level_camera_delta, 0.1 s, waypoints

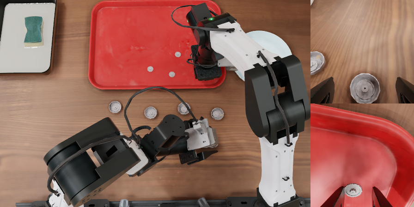R 135 897 373, -1 100 -3, 17 -3 -99, 29. L 147 880 171, 86 47 17, 20 -1 -98, 65. Camera 913, 0 95 30, 100 0 0

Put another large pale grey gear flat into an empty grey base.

R500500500499500500483 L500508500500501500501
